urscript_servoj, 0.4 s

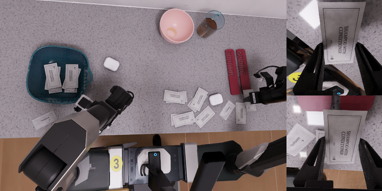R joints -22 106 -51 28 4 -26, 248 -424 49, -1 0 -100, 7 -100 0, 46. L joints -39 100 -41 26 5 -91, 179 196 47, 0 0 -100, 80 -60 0, 46. Camera 152 197 857, 14 -18 -97, -2 -98 18
servoj([-0.3904, 1.8444, -0.8972, 0.4962, 0.0769, -0.4527]) # right
rq_move(132) # right
servoj([-0.6841, 1.7371, -0.7220, 0.4530, 0.0869, -1.5934]) # left
rq_move(131) # left

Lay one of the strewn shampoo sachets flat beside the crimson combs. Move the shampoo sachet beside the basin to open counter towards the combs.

servoj([-0.1866, 1.9125, -1.0499, 0.5612, 0.0529, -0.2569]) # right
rq_move(200) # right
servoj([-0.8359, 1.8597, -0.9021, 0.5274, 0.0995, -1.4322]) # left
rq_move(160) # left
